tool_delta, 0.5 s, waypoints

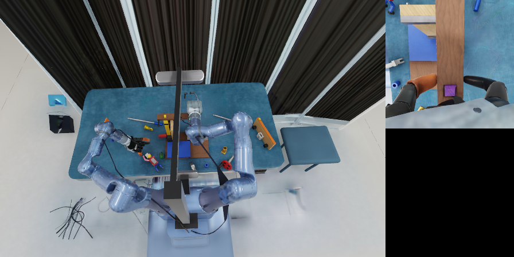R -28 981 614, -28 96 1, -4 -3 100, 35, tips 2 99 115, -9 129 136, -13 79 74, -29 85 66, -47 88 59. L -278 1128 520, 97 7 25, -10 99 11, 50, tips 0 95 121, 14 141 136, 23 76 91, 36 82 76, 55 87 71. Camera 1265, -1 88 48, 100 1 0

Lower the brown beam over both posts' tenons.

R499499501500500500521t499497504i500506501r500500500 L494510473496495506485t499502497i500493499
